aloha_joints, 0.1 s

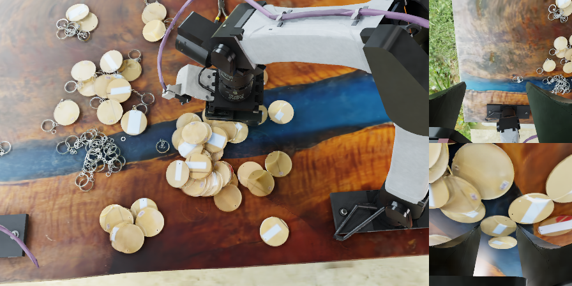R joints 52 111 73 -53 1 -30, 208 -147 13, 0 -2 -100, 99 -14 0, 50. L joints 12 85 111 -86 5 9, 278 426 313, 51 2 -86, 1 -100 -2, 87. Camera -104 -51 715, 34 -3 -94, -7 -100 0
[0.203, 1.476, 1.945, -1.502, 0.084, 0.164, 1.00, 0.904, 1.945, 1.278, -0.918, 0.015, -0.521, 0.57]

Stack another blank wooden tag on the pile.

[0.203, 1.476, 1.945, -1.502, 0.084, 0.164, 1.00, 0.903, 1.922, 1.323, -0.990, 0.008, -0.514, 0.40]
